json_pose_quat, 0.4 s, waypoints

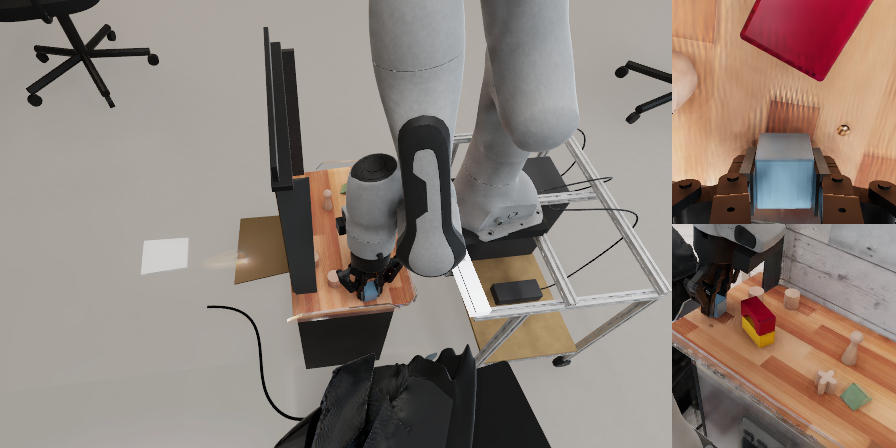R 269 161 21, -2 15 -99, -99 -14 0, 27. Camera 396 537 819, -8 -57 -82, -99 14 1
{"arm": {"position": [0.269, 0.161, 0.021], "rotation": [0.052, -0.754, 0.652, 0.058], "gripper": 0.027}}

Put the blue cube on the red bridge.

{"arm": {"position": [0.267, 0.159, 0.023], "rotation": [0.051, -0.754, 0.652, 0.059], "gripper": 0.000}}
